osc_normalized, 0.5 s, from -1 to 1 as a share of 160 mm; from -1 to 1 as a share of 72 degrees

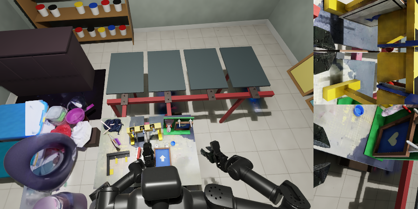R 314 -353 161, 55 17 -82, 30 -96 0, 31. L 397 86 89, 80 9 -59, 11 -99 0, 4. Camera 66 -2 1351, 48 0 -88, -4 -100 -2

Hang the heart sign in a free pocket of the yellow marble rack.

[0.000, 0.000, 0.000, 0.000, 0.000, 0.000, 0.35, 0.212, 0.041, 0.003, 0.000, 0.000, 0.000, 1.00]
